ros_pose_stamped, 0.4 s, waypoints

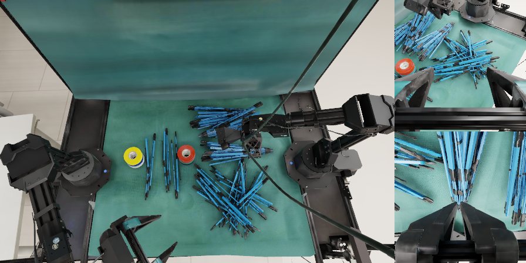R 54 -202 140, 7 -14 -99, 100 4 7, 0. L -258 96 365, 49 -76 -43, -84 -54 1, 70. Camera -287 19 980, 43 -2 -90, -4 -100 0
right_pose: {position: {x: 0.0539, y: -0.2020, z: 0.1396}, orientation: {x: 0.691, y: 0.719, z: -0.027, w: 0.076}}
right_gripper: {position: 0.0000}
left_pose: {position: {x: -0.2584, y: 0.0959, z: 0.3650}, orientation: {x: 0.746, y: -0.401, z: 0.465, w: 0.258}}
left_gripper: {position: 0.0699}

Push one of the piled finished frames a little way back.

right_pose: {position: {x: 0.0529, y: -0.2215, z: 0.1346}, orientation: {x: 0.654, y: 0.751, z: -0.023, w: 0.092}}
left_pose: {position: {x: -0.2585, y: 0.0959, z: 0.3650}, orientation: {x: 0.746, y: -0.401, z: 0.465, w: 0.258}}
left_gripper: {position: 0.0702}
